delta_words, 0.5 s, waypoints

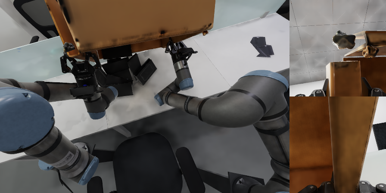R 125 476 632, -18 -28 94, 95 19 23, 28. L -270 252 346, 4 -84 54, 95 19 23, 53. Camera 774, -9 89 45, 100 10 0

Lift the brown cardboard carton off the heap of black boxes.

R right 75 up 1 away 23 tipaway 0 close 28 L right 74 away 23 tipright 1 close 43
